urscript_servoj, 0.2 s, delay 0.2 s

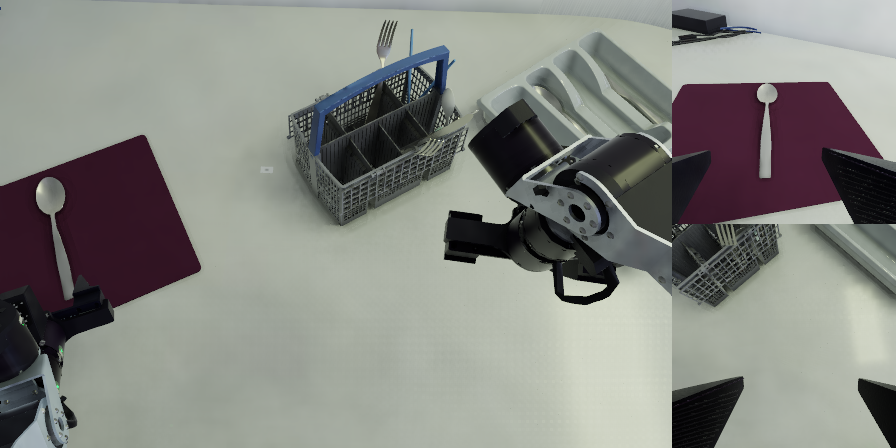R joints 34 89 88 -77 11 42, 279 -149 243, 25 -5 -97, -16 -99 1, 88. L joints 23 65 11 23 1 0, 289 401 107, 79 29 -53, 35 -94 1, 83. Camera 13 50 833, 46 -2 -89, -1 -100 2
servoj([0.5965, 1.5456, 1.5355, -1.3438, 0.1977, 0.7391]) # right
rq_move(1) # right
servoj([0.3953, 1.1428, 0.2002, 0.4015, 0.0145, -0.0031]) # left
rq_move(14) # left

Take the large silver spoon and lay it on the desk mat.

rq_move(0) # right
servoj([0.3990, 1.0243, 0.2237, 0.2872, 0.0181, -0.0021]) # left
rq_move(0) # left
